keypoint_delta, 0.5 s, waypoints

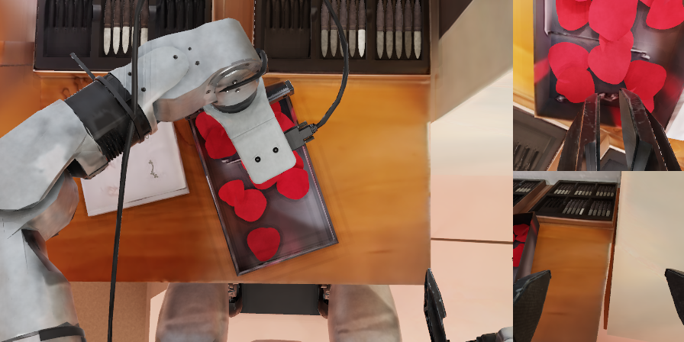R 206 588 -46, -13 31 94, 99 2 13, 82. L -29 645 119, 7 99 -14, -89 0 -46, 11. Camera 709, -2 99 10, 100 2 0

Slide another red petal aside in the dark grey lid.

R500500500 L503546483472499487526500515
